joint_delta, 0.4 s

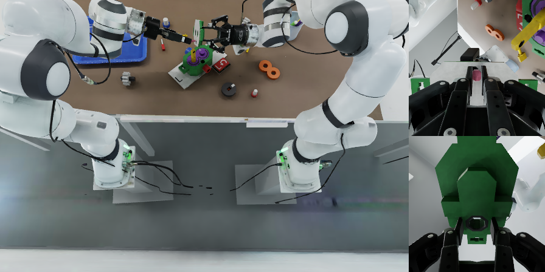R joints -6 19 25 -134 99 81 -19, 369 13 231, -26 90 34, -72 6 -69, 40. L joints -13 -14 -8 -147 -83 109 -97, 365 74 198, -11 -94 -32, 68 16 -71, 14. Camera -281 14 1001, 31 -1 -95, 1 -100 1

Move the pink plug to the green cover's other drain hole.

R500500499499500500500460 L499480507486512500498486
